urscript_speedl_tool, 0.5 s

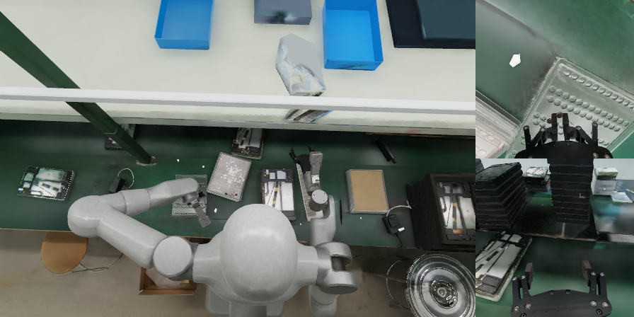R 277 1084 388, -11 29 95, 99 -1 12, 71. L -207 1255 186, 0 100 0, -86 0 -51, 7. Camera 1282, -1 95 30, 100 1 0

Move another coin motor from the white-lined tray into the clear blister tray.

speedl(in_tool([0.000, 0.000, 0.000, 0.00, 0.00, 0.00]), a=5) # right
rq_move(0) # right
speedl(in_tool([0.000, 0.006, 0.022, 0.01, 0.00, -0.06]), a=5) # left
rq_move(182) # left
